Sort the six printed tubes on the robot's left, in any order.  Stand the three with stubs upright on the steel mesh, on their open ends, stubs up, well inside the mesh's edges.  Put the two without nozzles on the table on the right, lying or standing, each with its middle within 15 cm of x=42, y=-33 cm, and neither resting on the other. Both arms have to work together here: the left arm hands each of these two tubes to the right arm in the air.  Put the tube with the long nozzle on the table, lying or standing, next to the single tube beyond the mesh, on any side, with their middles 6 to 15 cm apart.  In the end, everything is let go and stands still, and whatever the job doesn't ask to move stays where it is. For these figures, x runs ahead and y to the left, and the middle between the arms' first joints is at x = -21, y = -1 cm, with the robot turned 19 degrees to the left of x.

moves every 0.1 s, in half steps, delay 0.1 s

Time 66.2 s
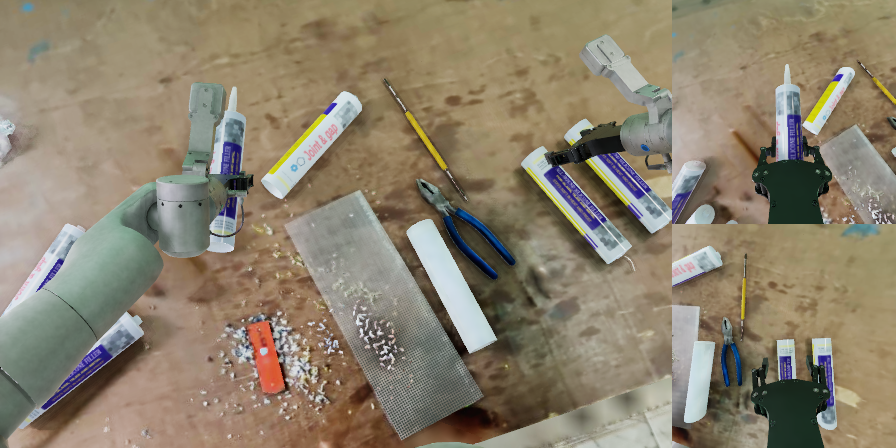C569 R587736378467588534583509556070e632679279 L456735367505582557600499492045e413659265

L514526600501536502490
L512548585500530502490
L509562579500522502490
L506572549500512502490e579564540
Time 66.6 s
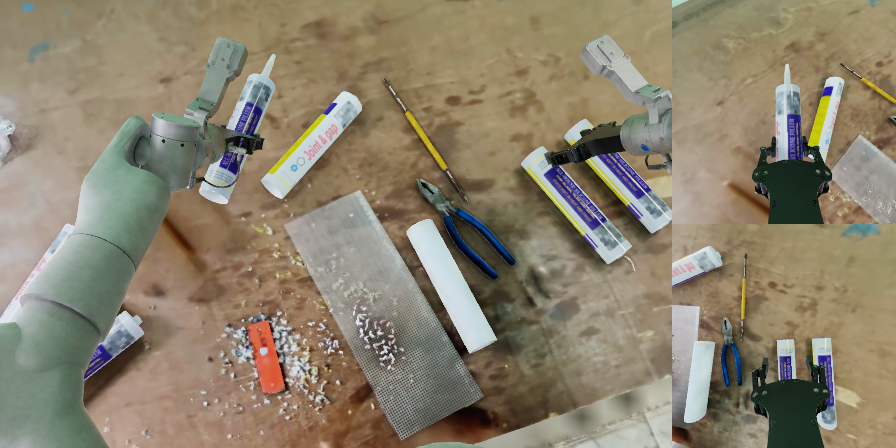C569 R587736378467588534583509556070e632679279 L459742387520582554594499467045e428664277

L506572526e557564520
L506560510
L507542504
L501526502
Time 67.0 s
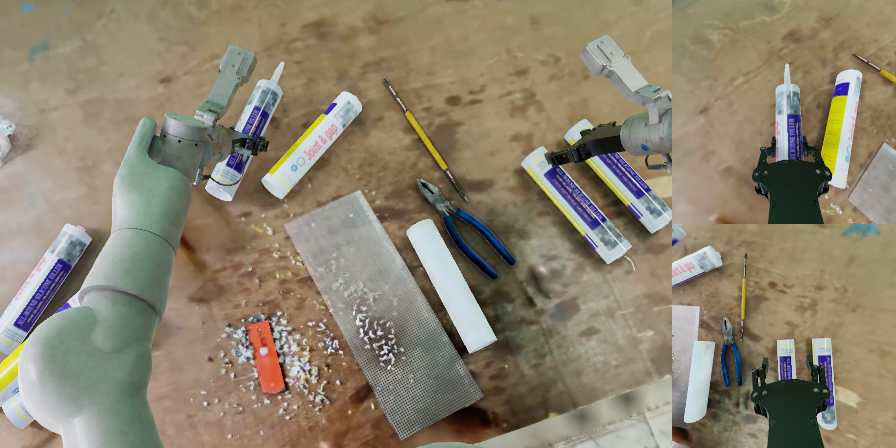C569 R587736378467588534583509556070e632679279 L460755392521582553593499464045e440675283

L501520502
L502510500
L504502501
hold
